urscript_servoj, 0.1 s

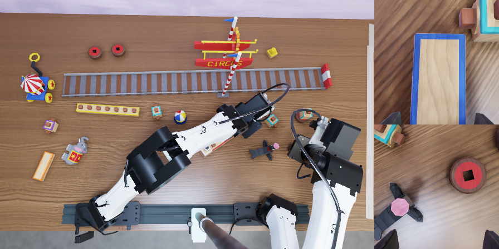R joints -25 52 46 -59 0 1, 190 -334 168, 39 -16 -91, -42 -91 -1, 48. L joints -58 132 98 -26 0 -2, 309 -213 54, 29 -42 -86, -82 -58 0, 48. Camera 40 21 912, 28 -2 -96, 0 -100 2
servoj([-0.4363, 0.9015, 0.7973, -1.0337, -0.0073, 0.0102]) # right
rq_move(128) # right
servoj([-1.0045, 2.3080, 1.7129, -0.4530, -0.0066, -0.0271]) # left
rq_move(129) # left

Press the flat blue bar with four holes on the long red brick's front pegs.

rq_move(130) # right
servoj([-1.0031, 2.3107, 1.7274, -0.4819, -0.0045, -0.0187]) # left
rq_move(126) # left
